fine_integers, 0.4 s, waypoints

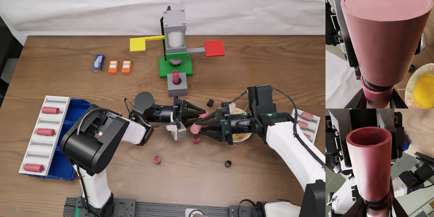R 237 -48 204, -3 97 -23, -61 -20 -77, 25. L 288 -56 174, 0 -100 1, -55 -1 -84, 22. Camera -6 -4 856, 41 10 -90, 6 -100 -8
23710,-4828,20447,-17412,5690,4922,2479,28819,-5645,17374,5599,-18872,18995,2213

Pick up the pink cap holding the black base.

23917,-5093,20604,-17425,5604,4867,1926,26033,-4256,19044,5628,-18884,19025,1589
